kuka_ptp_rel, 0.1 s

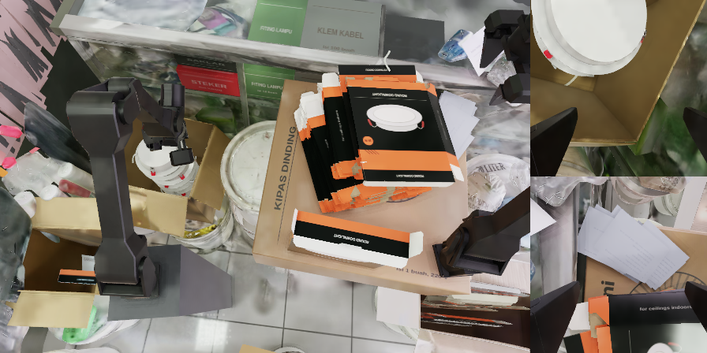R joints -15 103 95 -83 0 81, 315 -394 154, -2 0 -100, -99 11 2, 86. L joints -6 140 62 11 -11 -102, 427 296 -165, 40 15 -90, 90 11 42, 85. Camera -53 57 684, 36 -1 -93, -7 -100 -2

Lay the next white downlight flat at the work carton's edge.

L: PTP_REL {A1 1.45, A2 2.24, A3 -0.02, A4 1.66, A5 -0.37, A6 -2.77}
L: GRIP(85.6)
